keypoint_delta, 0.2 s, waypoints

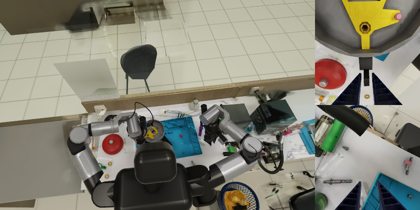R 335 1152 372, 25 91 -34, -80 0 -59, 29. L -154 1128 380, 2 100 1, 63 0 -78, 21. Camera 1323, -2 86 51, 100 2 0

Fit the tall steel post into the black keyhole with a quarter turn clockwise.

R500500500504500503496500497 L500493500503500496497500503
